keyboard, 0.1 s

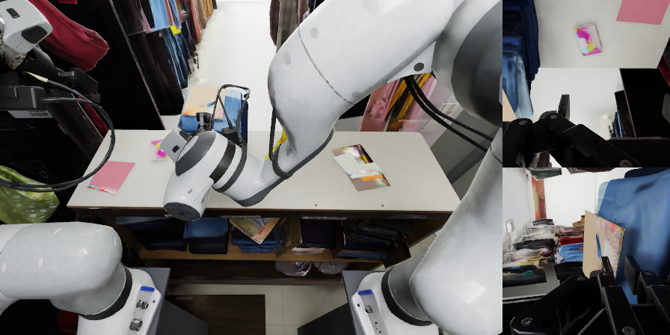R -130 440 536, 1 17 98, 0 98 -17, 19. L -408 312 460, -1 88 47, -100 -2 1, 88. Camera 705, -1 78 63, 100 1 0

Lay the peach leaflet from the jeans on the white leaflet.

R> w7
